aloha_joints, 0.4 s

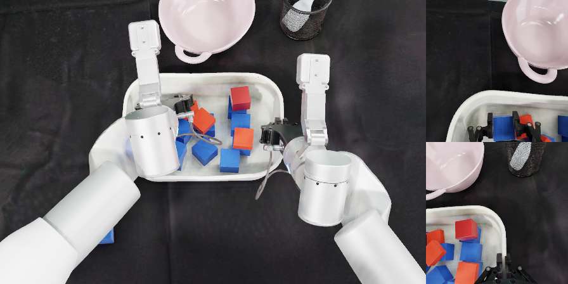R joints 17 17 -29 -99 67 45 -55, 505 -114 64, 65 8 -76, -4 -99 -14, 4. L joints -45 16 61 -74 -90 27 58, 564 72 44, 60 -4 -80, 8 -99 11, 29. Camera 91 22 1110, 35 -2 -94, -6 -100 0
[-0.784, 0.275, 1.058, -1.291, -1.566, 0.467, 1.008, 0.41, 0.293, 0.298, -0.515, -1.734, 1.161, 0.780, -0.951, 0.06]

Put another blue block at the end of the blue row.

[-0.830, 0.296, 0.980, -1.450, -1.702, 0.562, 1.211, 0.00, 0.293, 0.298, -0.515, -1.734, 1.161, 0.780, -0.951, 0.00]
